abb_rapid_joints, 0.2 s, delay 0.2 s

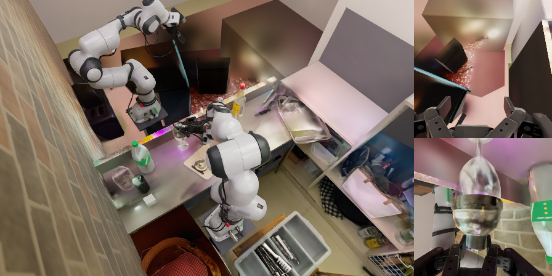R joints 27 -4 42 -148 109 123 36, 28 80 242, -54 77 -34, -82 -57 0, 36. L joints 4 -65 6 -159 4 123 6, 349 531 417, 50 3 -87, 1 -100 -2, 90. Camera -283 -635 1368, 30 42 -86, 81 -58 0
T_ROB_R: MoveAbsJ [27.4,-4.4,42.1,-148.3,109.3,123.1,35.9], vmax, fine, tool0;
T_ROB_R: g_MoveTo 36.2;
T_ROB_L: MoveAbsJ [3.7,-64.7,6.1,-158.7,4.0,123.4,5.9], vmax, fine, tool0;
T_ROB_L: g_MoveTo 89.6;

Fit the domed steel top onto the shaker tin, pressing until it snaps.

T_ROB_R: MoveAbsJ [27.5,-6.5,41.8,-148.7,108.8,122.3,37.8], vmax, fine, tool0;
T_ROB_R: g_MoveTo 0.0;
